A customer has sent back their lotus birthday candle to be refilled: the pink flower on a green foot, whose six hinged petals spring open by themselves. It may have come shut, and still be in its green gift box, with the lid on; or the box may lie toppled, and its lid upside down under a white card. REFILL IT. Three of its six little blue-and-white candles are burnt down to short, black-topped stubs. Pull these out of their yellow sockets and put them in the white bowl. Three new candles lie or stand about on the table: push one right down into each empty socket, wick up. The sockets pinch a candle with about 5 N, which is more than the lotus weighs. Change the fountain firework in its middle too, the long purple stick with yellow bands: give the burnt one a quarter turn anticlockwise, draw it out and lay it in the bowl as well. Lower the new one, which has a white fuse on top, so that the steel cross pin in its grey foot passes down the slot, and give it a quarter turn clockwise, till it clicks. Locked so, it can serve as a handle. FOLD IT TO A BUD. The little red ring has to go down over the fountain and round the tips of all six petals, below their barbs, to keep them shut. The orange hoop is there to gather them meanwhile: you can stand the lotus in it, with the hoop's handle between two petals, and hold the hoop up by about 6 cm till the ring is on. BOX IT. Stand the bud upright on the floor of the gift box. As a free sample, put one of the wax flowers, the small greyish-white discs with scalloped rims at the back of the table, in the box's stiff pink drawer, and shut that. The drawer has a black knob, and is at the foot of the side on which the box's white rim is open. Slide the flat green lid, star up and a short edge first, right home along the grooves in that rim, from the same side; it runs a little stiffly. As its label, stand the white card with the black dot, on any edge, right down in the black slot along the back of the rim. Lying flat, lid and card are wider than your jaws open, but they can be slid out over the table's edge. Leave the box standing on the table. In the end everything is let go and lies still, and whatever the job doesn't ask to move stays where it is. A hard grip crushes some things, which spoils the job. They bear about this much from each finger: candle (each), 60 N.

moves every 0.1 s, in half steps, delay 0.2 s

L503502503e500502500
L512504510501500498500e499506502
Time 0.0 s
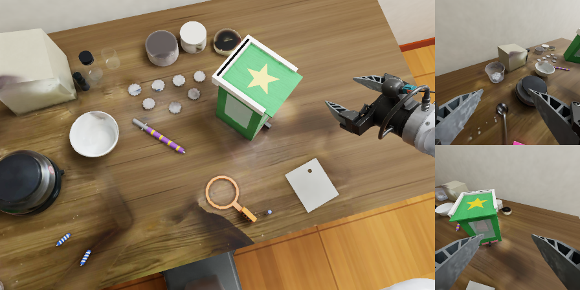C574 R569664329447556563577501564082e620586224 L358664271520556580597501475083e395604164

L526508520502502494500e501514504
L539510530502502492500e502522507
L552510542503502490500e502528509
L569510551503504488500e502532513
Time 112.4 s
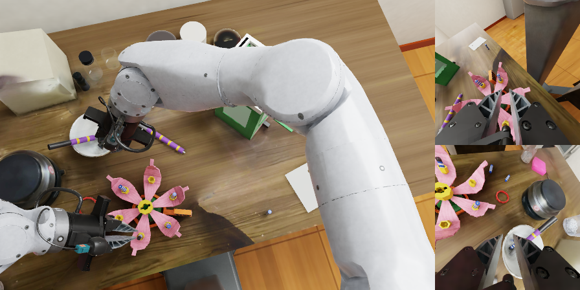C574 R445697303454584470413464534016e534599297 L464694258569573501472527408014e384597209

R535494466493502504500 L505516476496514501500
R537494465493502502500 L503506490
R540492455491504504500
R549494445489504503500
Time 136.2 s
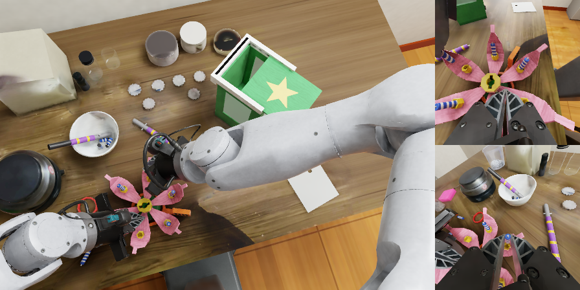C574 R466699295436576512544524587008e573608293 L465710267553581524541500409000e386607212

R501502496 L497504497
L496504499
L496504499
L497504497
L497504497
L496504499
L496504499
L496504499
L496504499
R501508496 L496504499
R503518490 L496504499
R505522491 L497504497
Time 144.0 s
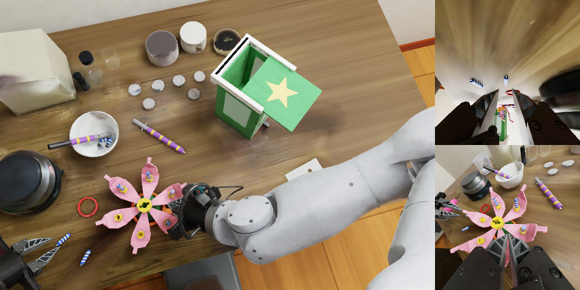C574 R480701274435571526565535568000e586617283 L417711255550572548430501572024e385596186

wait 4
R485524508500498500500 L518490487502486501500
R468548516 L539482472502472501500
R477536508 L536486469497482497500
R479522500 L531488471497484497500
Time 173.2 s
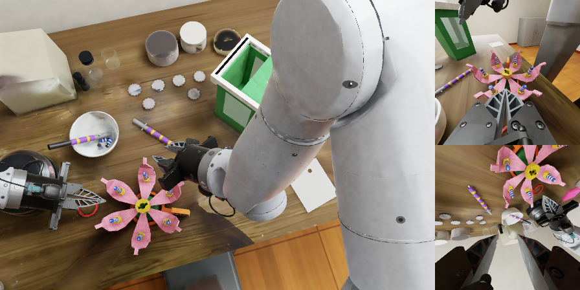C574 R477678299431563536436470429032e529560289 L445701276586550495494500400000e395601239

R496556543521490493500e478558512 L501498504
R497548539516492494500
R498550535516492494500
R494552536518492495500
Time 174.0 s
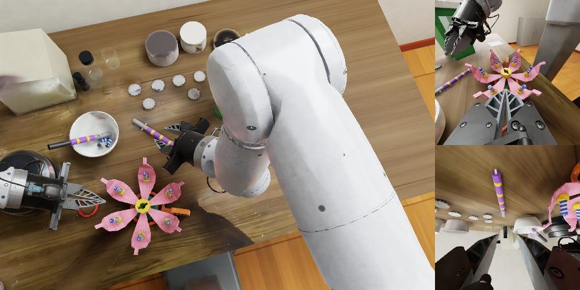C574 R474697314430558542445495417032e517581292 L445701276586551495493500400000e393604235

R502528509502500499500
R502524507
R500520506502498499500e518522509 Le496512486
R501516504e526520512 Le496512484
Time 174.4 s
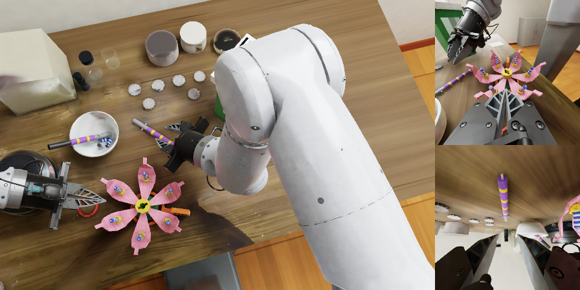C574 R474702316431558543445497416032e520586293 L445701276586550495494501400000e393605234

R505512510502502501500
R502510507
R503512505
R503512505502500499500e524514509
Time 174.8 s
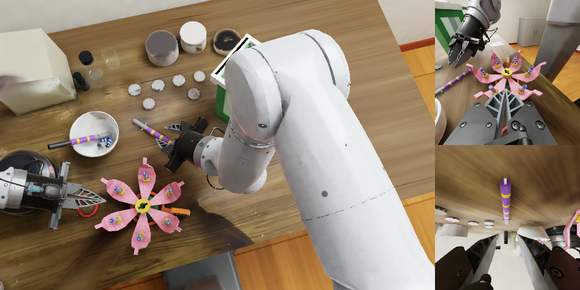C574 R474705317430558543447498415032e522590294 L445701276586550495494501400000e392606232

R503510503e530514511
R505504505 Le498508491
R503502503 Le498508491
hold
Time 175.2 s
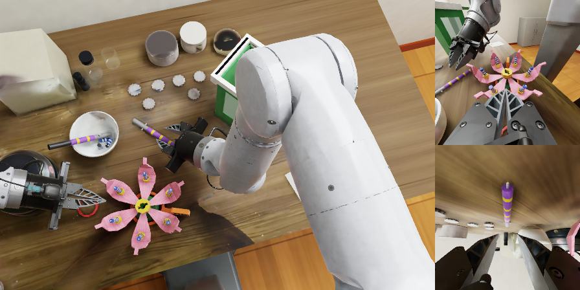C574 R474707318430557543447500415032e525592296 L445701276586550495494500400000e392606232

hold
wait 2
R501518498 L511520497501498498500
R502534499 L520538495499494498500
R504538495 L524540490
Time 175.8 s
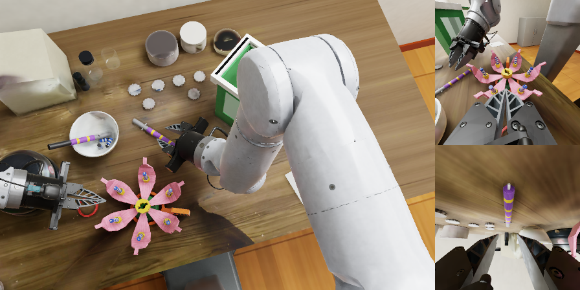C574 R474708318431557544447500415032e526593296 L445702276586550496495501400000e392608231

R504528495e526532505 L519528493
R501520496500500500494e533526507 L516524496e505522495
R505514504500506500494 L515522498e504522493
R500500500500500500500 L500500500
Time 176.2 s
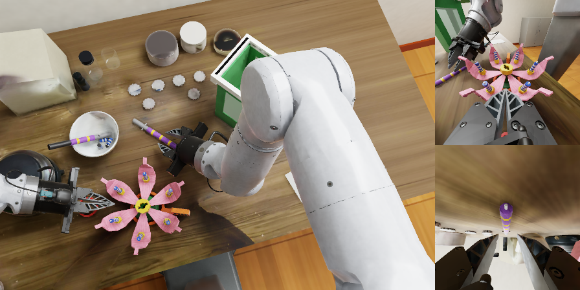C574 R474714317430557543448500415031e528599296 L448707275587550497497500400000e394611233

R500500500500500500500 L500500500
L505504497
L503502497
hold
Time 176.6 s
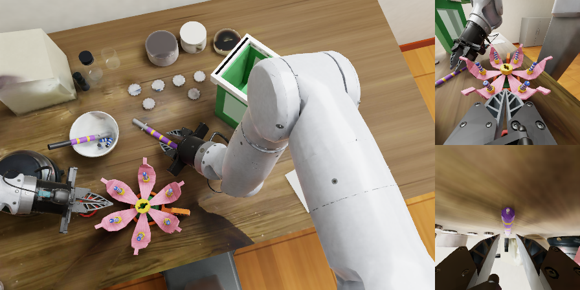C574 R474715317431557544446500416027e530601296 L448707275587550497497500400000e394611232

R500500500500500500474
R500500500500500500474
R500500500500500500488
hold
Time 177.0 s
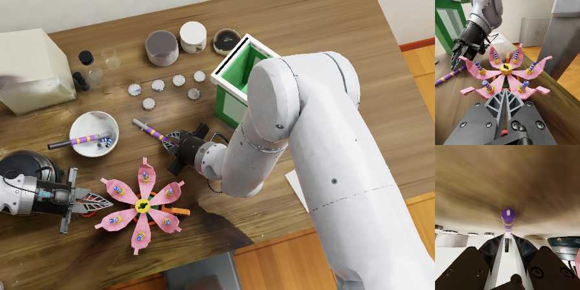C574 R474715317431557544446500416006e530601296 L448707275587550497497500400000e394611232

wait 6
R500484500500500500515
R500468500500500500515
R499458502500500500525
R499458502499500502516e534468512
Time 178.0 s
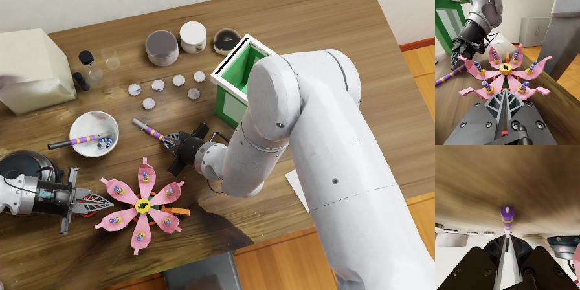C574 R474713317431558544446500416009e530599296 L448707275587549497497500400000e394611232

R499474504500502500508e535484510
R504490507
hold
hold
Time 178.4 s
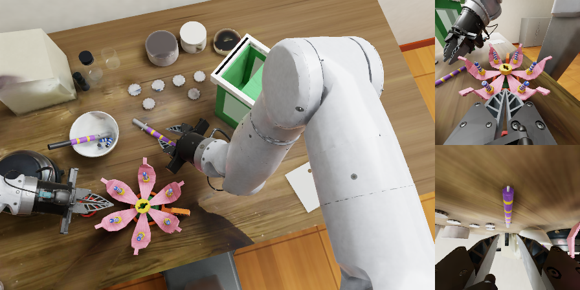C574 R474707317431558544446500416029e534594298 L448707275587549497497500400000e394611232

hold
R500516500
R500532500501498502500
R499536496
R501532496e527536501
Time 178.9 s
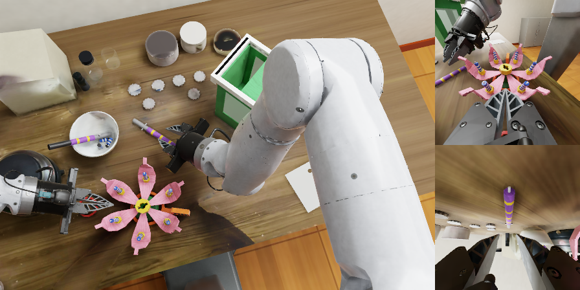C574 R474709318431557545446500416029e534595298 L448707275587549497497500400000e394611232

R499518498e532524503
R507514504
R504516501
R500516500
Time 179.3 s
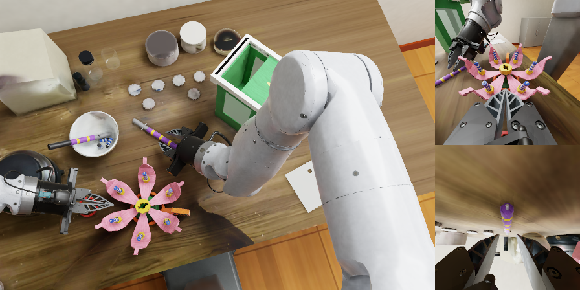C574 R474714317430557544447500415029e538602298 L448707275587549497497500400000e394611232

R499512498e523518500
R499512498e527518499
R505508504
R504508501
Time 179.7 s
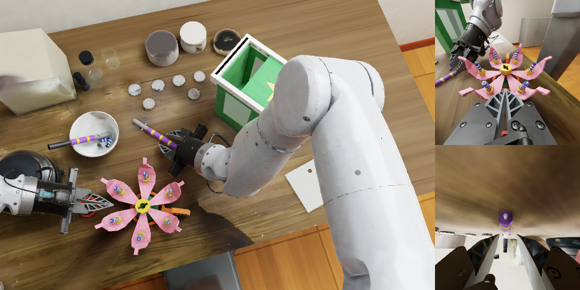C574 R474716317430557544447500415029e540605297 L448707275587549497497500400000e394611232

R500510500
R500508500
R499504498498500499471e516508501
R499502498498500499471e516506501
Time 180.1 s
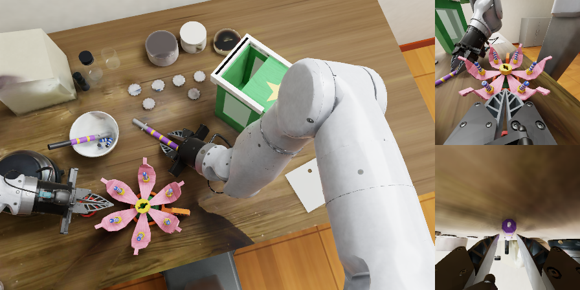C574 R474718318431557544446500416029e541607297 L448707275587549497497500400000e394611232

R503500503500502500485
R502500501500500500488
R501500498500500500488
R501502498500500500488
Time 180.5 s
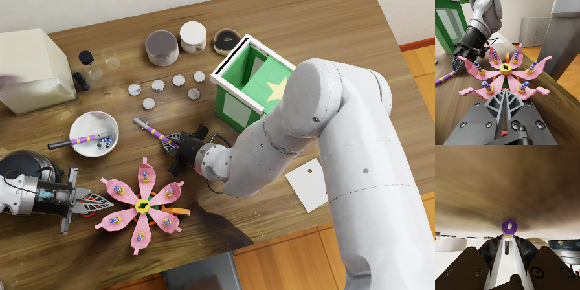C574 R474718318431557544446500416013e543607297 L448707275587549497497500400000e394611232

hold
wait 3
R499470498 L499500502506500508500
R499440496499500498490 L499500504513500514500
R499424502 L498492506516498515500
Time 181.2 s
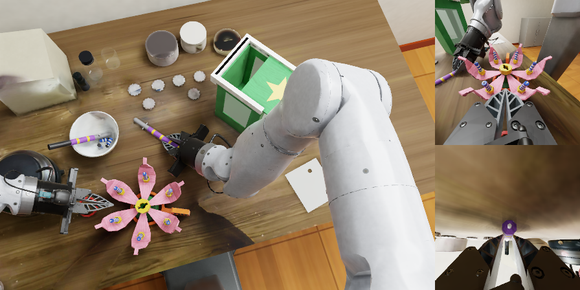C574 R474717317431557544446500416013e543606297 L448708275586551497496501400000e393611232

R500450506500502500490 L499494504510498509500
R499454498493504494490e522450504 L499494502510500509500
R498440485485506487490e524430503 L497500503515500515500
R491426489486506490490 L501494504515498513500
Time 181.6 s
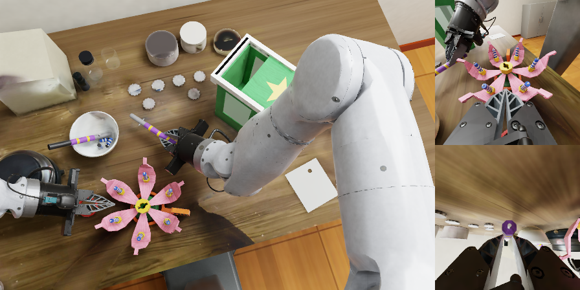C574 R474707316432560543446500416013e545595299 L448708275581558502496510401000e391606229

R488428484484506485490 L505508504512498510500
R489432474479508479490 L512522503508498509500
R484430470478508481490 L513530499
R485438473477508479490 L515530498
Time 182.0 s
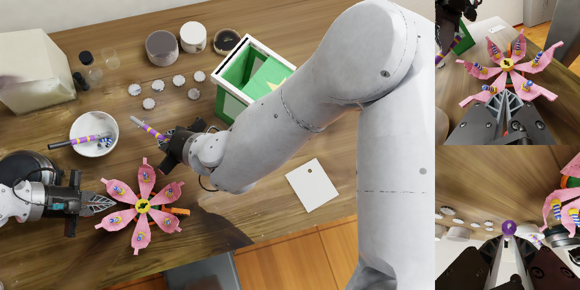C574 R474696311444574537441495419013e548581299 L449709277575565509495519402000e389604226

R485446473477506479490 L506520500e506520502
R483448472479506479490 L502506501e501512496
R485454471477508479490 L497500503
R482456474477508479490 L495502503
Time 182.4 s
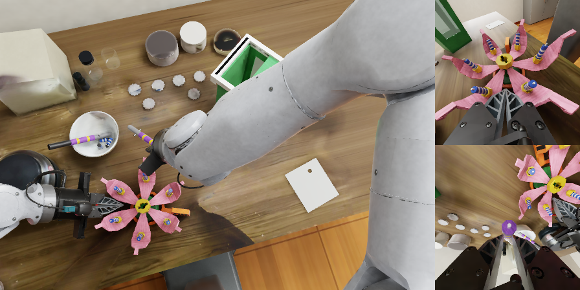C574 R473685304460588524435491425013e548569296 L452714276575566509495520402000e390607227

R482460474479508479490 L495502503
R483464472479506479490 L495500503
R485468471477506477490
R485470473477508477490
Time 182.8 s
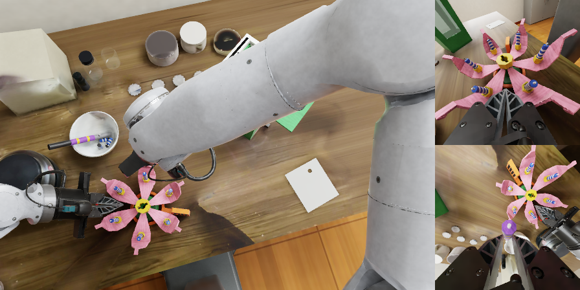C574 R471678296477597508428489431013e543564294 L451714276575566509495519402000e390607227

R483474472477508479490
R485478471477508479490
R485482471477508477490
R486486469477506477490
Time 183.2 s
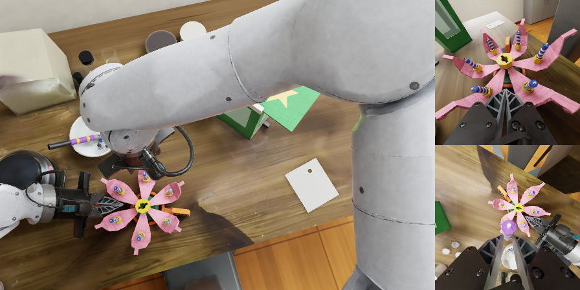C574 R470672289495599490422490438013e534562292 L451714276575566509495519402000e390607227

R486492469477506477490
R488498468476508476490
R488502468476508476490e453544497
R490506468477508477490e457556498
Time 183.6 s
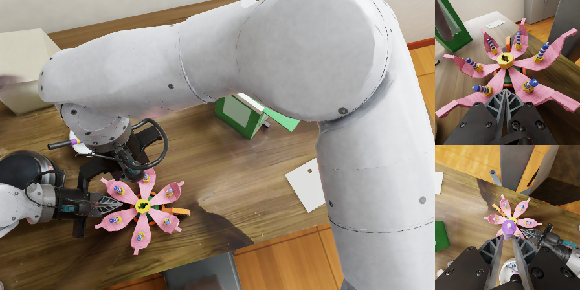C574 R468669282511595471417493445013e524565290 L451714277575566509495519402000e390607227

R488508463475508478490
R488510463473508478490
R491524481485504487490
R495534495
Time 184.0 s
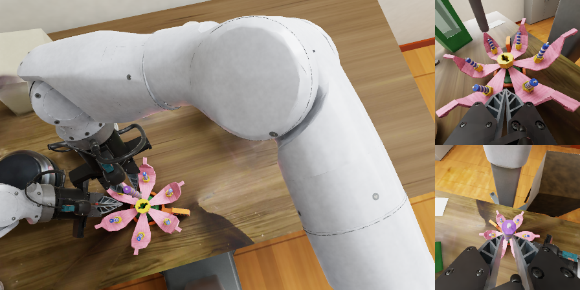C574 R466669275525585453412499452013e515574289 L451714277575566510495519402000e390607227

R501528498
R501522498
R501518498e503522505
R500514500e505520505
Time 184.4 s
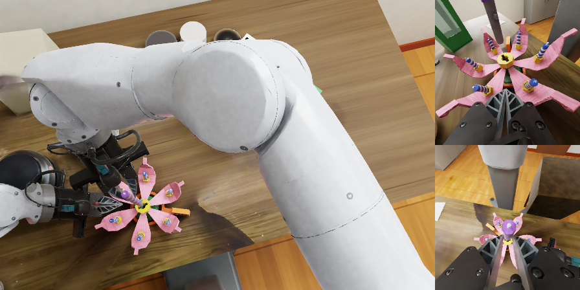C574 R465675274527582450412500453013e511581288 L451714277575566510495519402000e390607227

R499510498
R500510500
R498510499
R500510500
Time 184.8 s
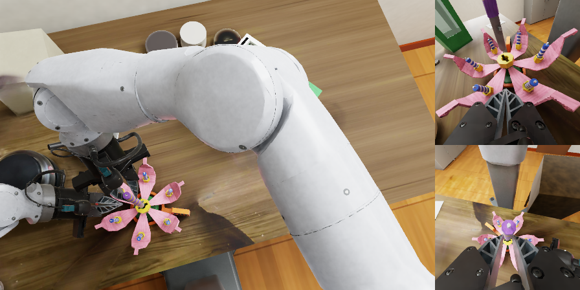C574 R465677273527582450412500452013e511584289 L451714277575566510495519402000e390607227

R500508500
hold
hold
hold
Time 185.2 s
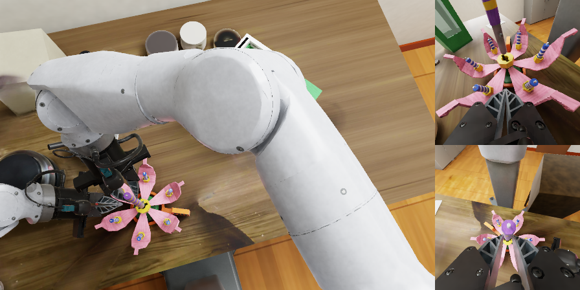C574 R465679273527582450412500453013e511586288 L451714277575566510495519402000e390607227

hold
R500504500
R502508501
R502510501
R502508501
R500508500
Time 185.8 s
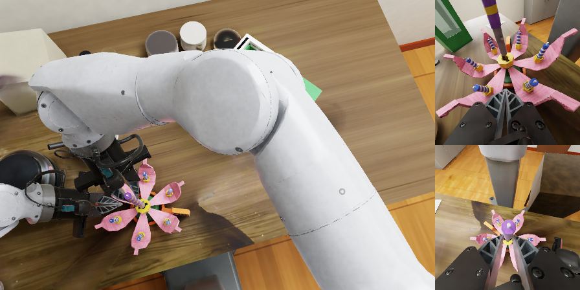C574 R465680274527582450412500452013e511586288 L451714277575566510495519402000e390607227

R500508500502500501490
R501506498
R502506499e509512507
R502508501e509516507
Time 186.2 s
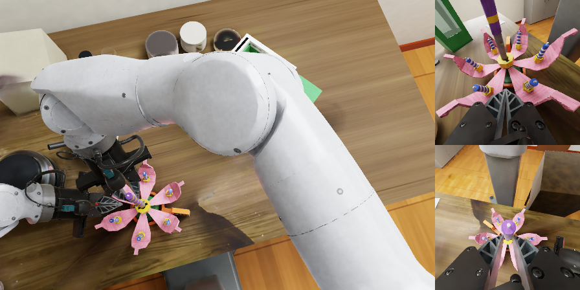C574 R465682274527583450412500452013e511588288 L451714277575566510495519402000e390607227

R501510498
R500510500
R500508500
R500508500
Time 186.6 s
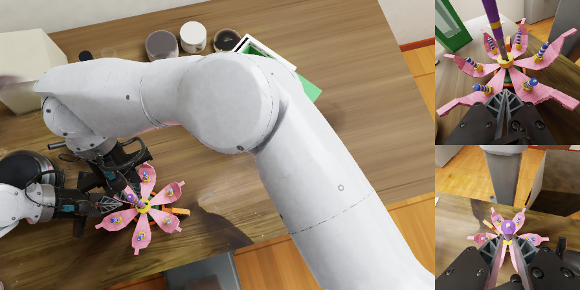C574 R466684274527583451412500452013e512590289 L451714277575566510495519402000e390607227

R500510500
R500510500
R501508498
R500508500
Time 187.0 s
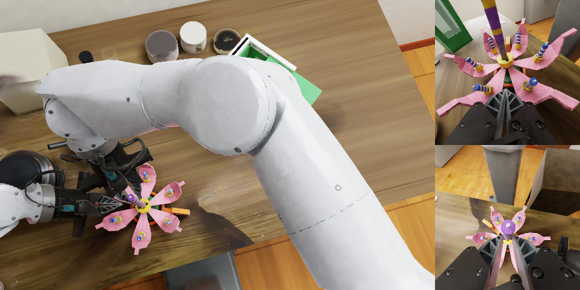C574 R466685274527583450412500452013e511591289 L451714277575566510495519402000e390607227

R500510500
R500510500
R501508498
R500508500
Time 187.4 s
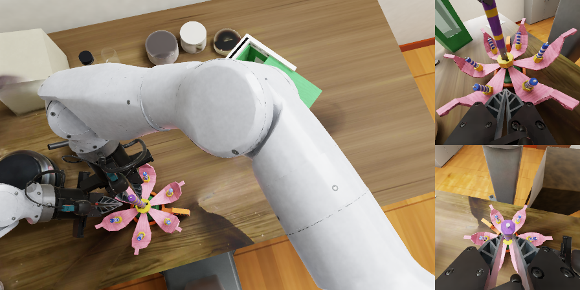C574 R466687274527583450412500452013e511593289 L451714277575566510495519402000e390607227

R500510500
R500510500
R501506498
R500506500e506514502
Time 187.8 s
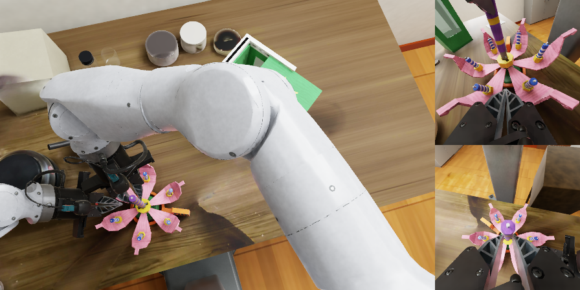C574 R466689274527583450412500452013e511594288 L451714277575566510495519402000e390607227

R500508500e506516502
R499510498
R500510500
R500510500
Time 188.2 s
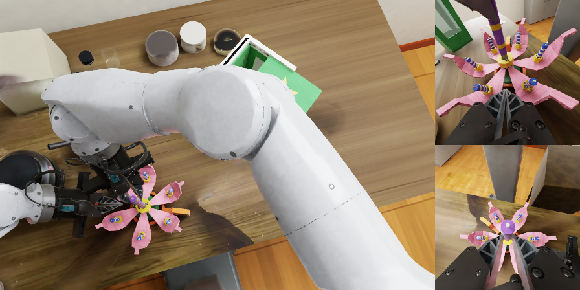C574 R466691274527583451412500452013e511596288 L451714277575566510495519402000e390607227

R500510500
R500510500
R500500500
R500500500
